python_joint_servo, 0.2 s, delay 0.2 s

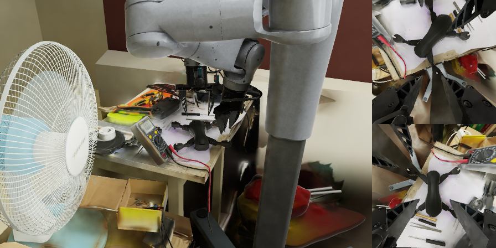R joints -26 -42 -1 -113 4 35 64, 282 -60 95, -11 24 -96, 90 43 1, 68. L joints 7 -73 31 -131 -147 -12 72, 166 -4 84, 14 -5 -99, -37 -93 -1, 42. Camera -40 890 603, 31 -82 -48, -93 -36 0
right.servo_j([-0.449, -0.741, -0.010, -1.970, 0.076, 0.617, 1.109])
right.gripper.move(0.068)
left.servo_j([0.126, -1.273, 0.544, -2.295, -2.558, -0.208, 1.259])
left.gripper.move(0.042)

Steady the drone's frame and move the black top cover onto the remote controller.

right.servo_j([-0.444, -0.765, -0.021, -1.959, 0.064, 0.617, 1.114])
right.gripper.move(0.066)
left.servo_j([0.099, -1.312, 0.565, -2.289, -2.587, -0.239, 1.235])
